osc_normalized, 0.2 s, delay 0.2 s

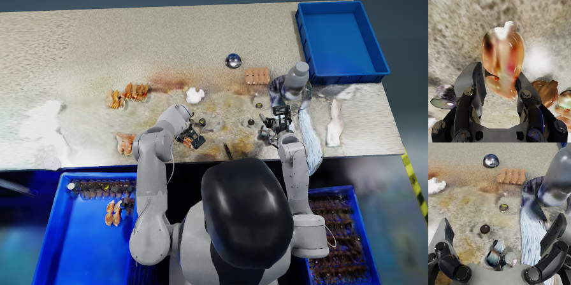R 555 -240 207, 96 15 -24, 15 -99 -3, 126. L 520 196 12, 0 0 -100, -70 72 1, 40. Camera -42 47 1202, 41 0 -91, -4 -100 -1

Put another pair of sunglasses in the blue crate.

[0.000, 0.000, 0.000, 0.000, 0.000, 0.000, -1.00, 0.000, 0.000, 0.000, 0.000, 0.000, 0.000, 0.61]
